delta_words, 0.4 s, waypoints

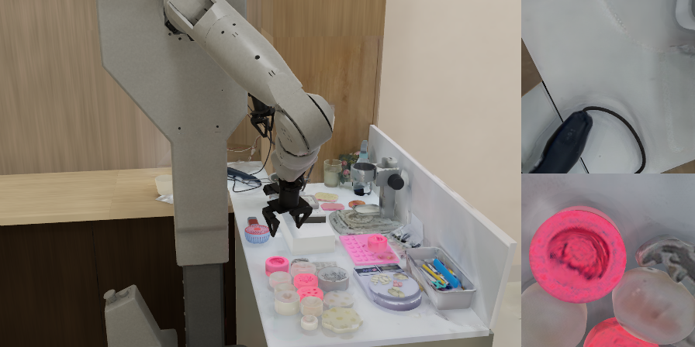R 73 771 1641, -7 98 16, 85 -3 52, 89. L 25 663 2290, 23 97 -6, -28 0 -96, 88. Base. Camera 918, 0 34 94, 100 0 0

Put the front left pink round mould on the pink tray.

R left 3 down 17 near 1 open 1 L away 1 open 1 B500500500
